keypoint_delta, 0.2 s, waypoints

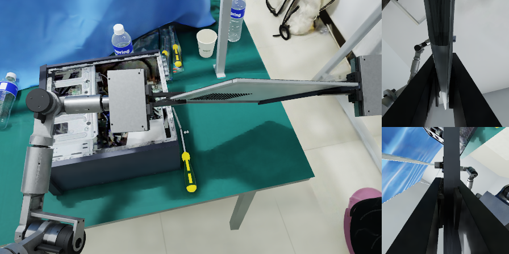R 320 619 491, -100 0 -8, 7 51 -86, 8. L -25 620 464, 100 0 8, -7 -51 86, 8. Camera 916, 0 85 53, 100 0 0

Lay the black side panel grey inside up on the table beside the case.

R504501499500509496499492506 L504501500500509496499491505
